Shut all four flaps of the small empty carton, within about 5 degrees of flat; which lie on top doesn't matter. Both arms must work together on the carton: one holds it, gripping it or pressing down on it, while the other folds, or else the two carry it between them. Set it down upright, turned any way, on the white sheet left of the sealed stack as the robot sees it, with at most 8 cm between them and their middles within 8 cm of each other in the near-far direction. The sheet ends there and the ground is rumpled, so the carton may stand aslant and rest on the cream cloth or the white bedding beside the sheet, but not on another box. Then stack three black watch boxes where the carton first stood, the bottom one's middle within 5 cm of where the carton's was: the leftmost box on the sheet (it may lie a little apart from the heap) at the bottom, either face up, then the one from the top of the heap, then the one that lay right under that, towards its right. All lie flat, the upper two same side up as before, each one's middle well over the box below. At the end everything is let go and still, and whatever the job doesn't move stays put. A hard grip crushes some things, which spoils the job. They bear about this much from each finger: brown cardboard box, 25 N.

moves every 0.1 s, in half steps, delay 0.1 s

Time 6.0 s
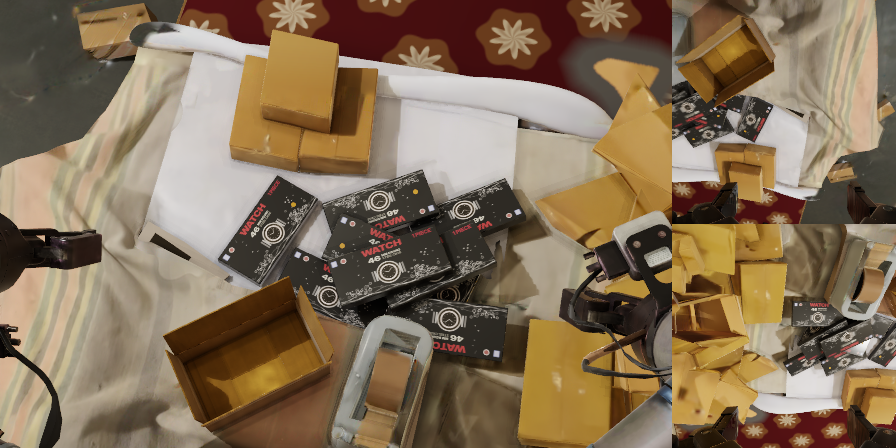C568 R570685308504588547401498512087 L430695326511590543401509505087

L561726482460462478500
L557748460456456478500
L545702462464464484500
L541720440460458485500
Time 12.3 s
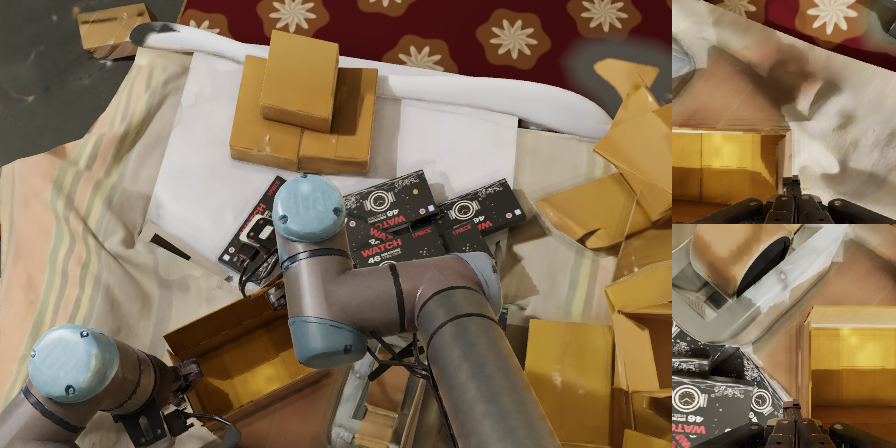C568 R492771333498600498411497455000 L448772300514599507412516455000

R468510484495500512500 L531508514496500507500
R468512482497500509500 L532512516498500507500
R466514483497500509500 L534514515497500505500
R466518483496500507500 L535518519
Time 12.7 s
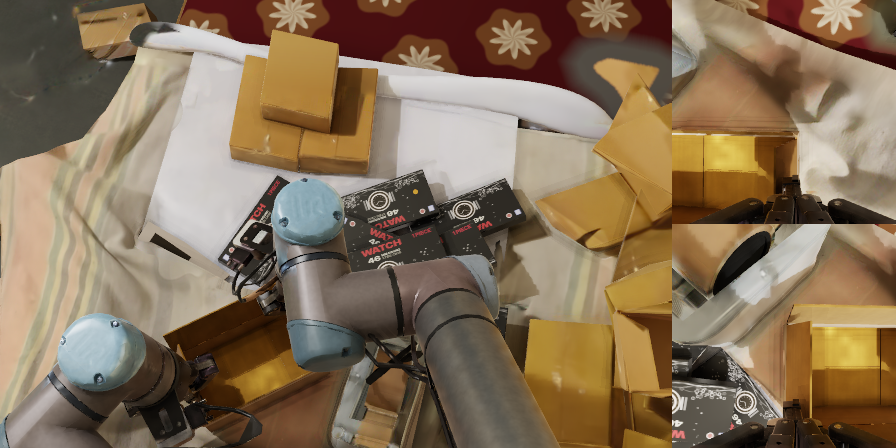C568 R488773332494600497411493455000 L451773302511599506412513455000

R473516485497500505500 L529514514
R473520485 L527518515
R473522485 L527522515
R471526486 L529526514
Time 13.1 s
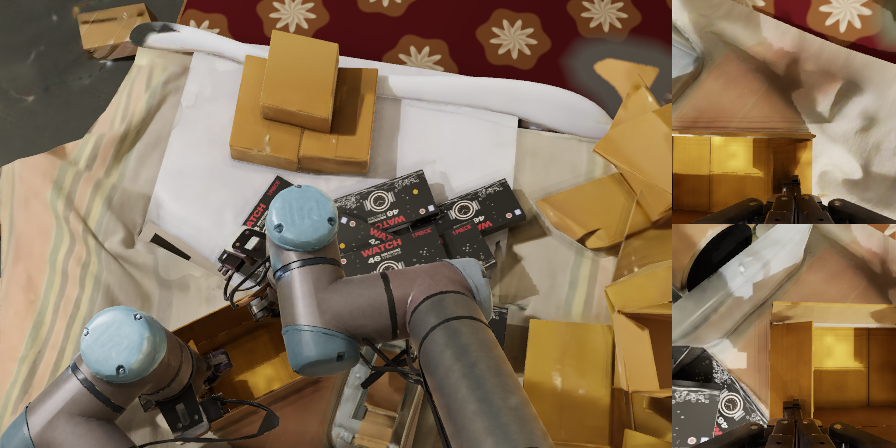C568 R484775329491600495411490455000 L455775304510599505411511455000

R476522488 L524524512
R475526486 L527526513
R473528487 L527526513
R471530486 L529530514
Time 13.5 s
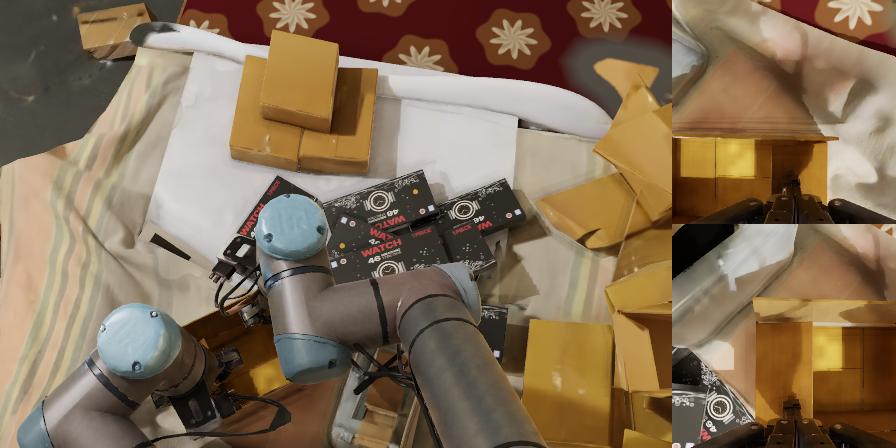C568 R481778328491600495411490455000 L458778305510599505411511455000

R476526488 L524524512
R480522489 L520522511
R483518491 L517518509
R488512493 L512512507
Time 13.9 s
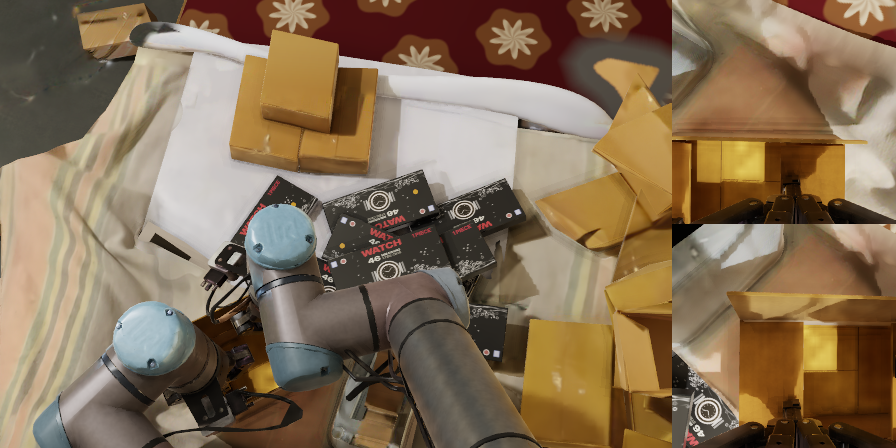C568 R479781327491600495411490455000 L461781306510599505411511455000

R493508496 L510508505
R495504497 L505504503
R498502499 L502502501
R502470501486500496500 L510468499502500506500
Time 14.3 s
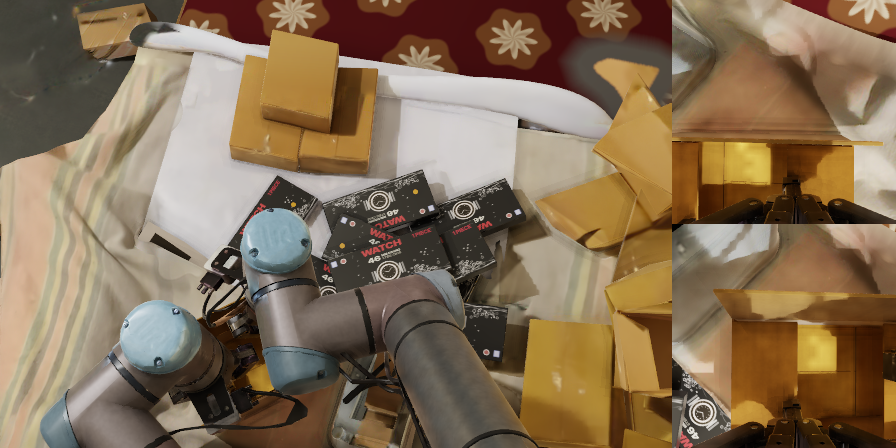C568 R478782326491600495411490455000 L462782307510599505411511455000

R507436502474500489500 L520436498503500512500
R510404505462500484500 L528404496505500515500
R512382507456500480500 L534384494507500517500
R507400517459500483500 L534402488506500515500
